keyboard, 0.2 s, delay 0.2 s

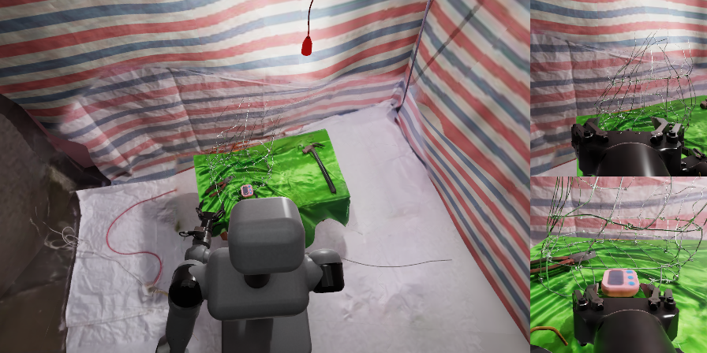R -125 1456 647, -23 37 90, 97 -1 25, 73. L -267 1258 532, 9 27 96, 100 0 -9, 88. Camera 1480, -2 89 46, 100 2 0

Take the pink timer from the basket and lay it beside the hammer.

R> f2 w3 x40
